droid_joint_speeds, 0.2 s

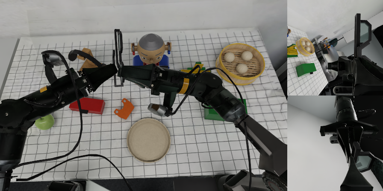R joints 32 86 -75 -64 -60 -45, 245 50 486, 5 94 33, -45 -27 85, 31. L joints -9 63 -74 -78 54 14, 255 82 487, 48 -88 -2, -46 -28 84, 6. Camera 4 3 857, 44 1 -90, -3 -100 -3

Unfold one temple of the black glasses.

[0.14, -0.15, 0.30, 0.49, 0.29, -0.40, 0.80, -0.27, -0.24, 0.35, -0.16, -0.75, 0.18, 0.95]
